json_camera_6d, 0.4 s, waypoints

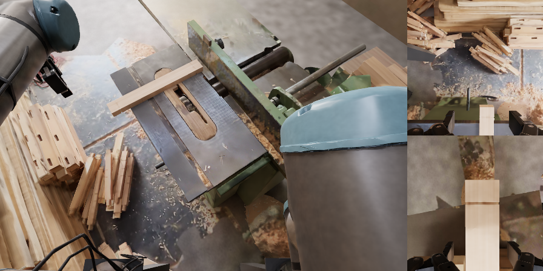R 568 244 600, 1 44 90, -92 36 -17, 75. L -372 -135 643, 1 44 90, -56 -74 37, 75. Camera 755, -1 -44 -90
{"right": {"position": [0.568, 0.244, 0.600], "rotation": [0.399, 0.822, -0.407, -0.917, 0.360, -0.170], "gripper": 0.075}, "left": {"position": [-0.372, -0.135, 0.643], "rotation": [-0.830, 0.503, -0.241, -0.558, -0.742, 0.373], "gripper": 0.075}}

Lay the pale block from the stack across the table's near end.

{"right": {"position": [0.569, 0.249, 0.610], "rotation": [0.407, 0.818, -0.406, -0.914, 0.368, -0.174], "gripper": 0.034}, "left": {"position": [-0.372, -0.136, 0.643], "rotation": [-0.830, 0.503, -0.241, -0.557, -0.742, 0.374], "gripper": 0.075}}
